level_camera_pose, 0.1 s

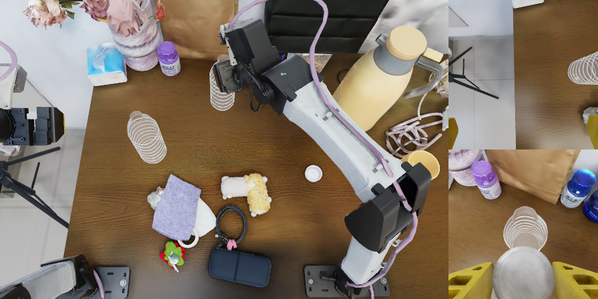R 32 612 439, -26 72 64, 93 1 38, 43. L -351 549 271, 0 88 48, 100 0 -1, 94. Camera 852, 2 93 37, 100 -2 0
R508653360474572564593501538043 L412637318500588548600500499094

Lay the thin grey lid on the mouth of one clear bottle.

R508653361475572564593500537040
